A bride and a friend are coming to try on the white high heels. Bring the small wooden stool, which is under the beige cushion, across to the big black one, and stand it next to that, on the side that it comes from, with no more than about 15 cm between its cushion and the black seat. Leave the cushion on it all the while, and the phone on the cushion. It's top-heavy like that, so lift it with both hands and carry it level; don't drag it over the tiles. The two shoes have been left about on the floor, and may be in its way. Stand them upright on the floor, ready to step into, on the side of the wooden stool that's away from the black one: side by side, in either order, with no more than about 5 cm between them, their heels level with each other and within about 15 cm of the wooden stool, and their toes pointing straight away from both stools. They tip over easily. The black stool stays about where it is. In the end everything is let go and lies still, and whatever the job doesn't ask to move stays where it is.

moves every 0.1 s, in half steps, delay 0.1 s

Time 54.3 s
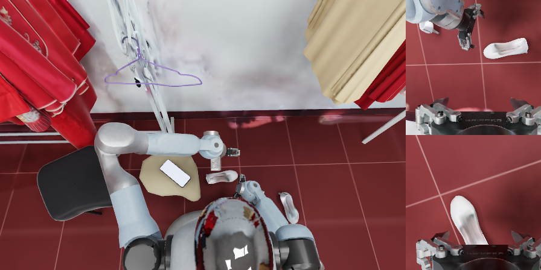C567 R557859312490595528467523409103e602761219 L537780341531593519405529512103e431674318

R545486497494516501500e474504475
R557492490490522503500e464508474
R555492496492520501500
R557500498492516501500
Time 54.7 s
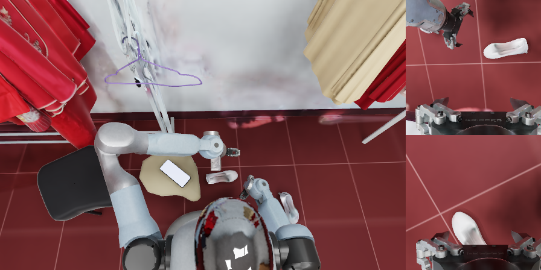C567 R566857311492597524457518412103e599761216 L537780341531593519405529512103e431674318

R564504501491518505500e480506496
R576506506492518503500e472510499
R570510501491518505500
R572512504491518505500
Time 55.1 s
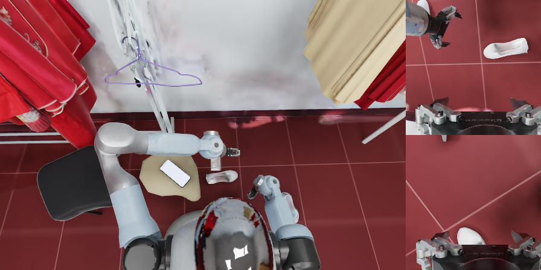C567 R578857310492598519447511416103e597762216 L537780341531593519405529512103e431674318

R578510506494518503500
R576510502494518503500e495506512
R575512496494520503500e491506509
R571512495496520504500
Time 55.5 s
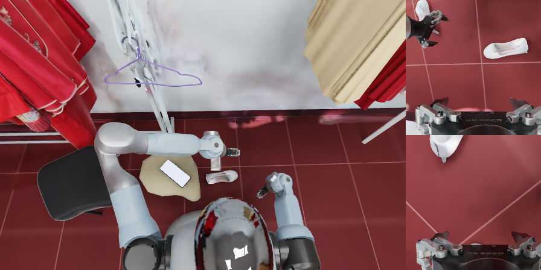C567 R594860310491599514435505424103e598762218 L537780341531593519405529512103e431674318

R570512489498520502500
R574512486498520500500
R570512481498520502500
R573514477500520502500
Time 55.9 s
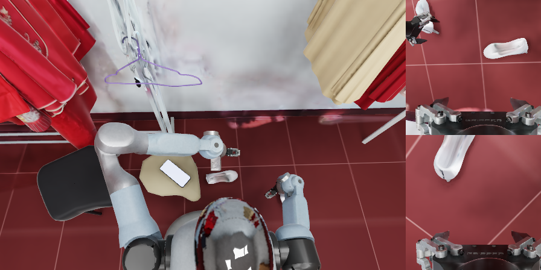C567 R605861308491599514426503432103e599762218 L537780341531593519405529512103e431674318

R573514475502520500500
R571514471502520500500e491502491
R542508482500512500500e490504497
R540510482500514502500
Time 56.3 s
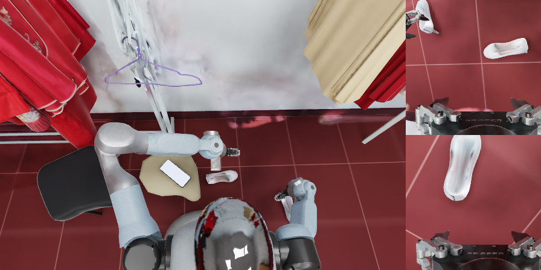C567 R619863304493598516419504442103e599761216 L537780341531593519405529512103e431674318

R552510481502518504500
R571512475502520502500
R544508482500512500500
R538520484500512500500
